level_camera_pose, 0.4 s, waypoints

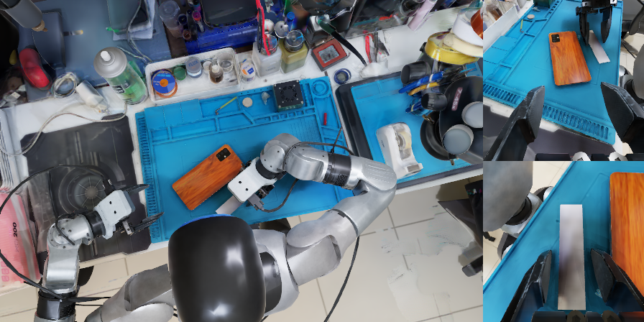R -5 836 87, -47 76 -44, -67 2 74, 42. L -190 764 70, 75 51 41, 49 -1 -87, 59. Camera 850, -1 98 20, 100 1 0
R499709272453576456433502574042 L453691267575551541549499413059

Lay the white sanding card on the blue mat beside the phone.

R504698278451576457435501576056 L452691268575551542549499413060
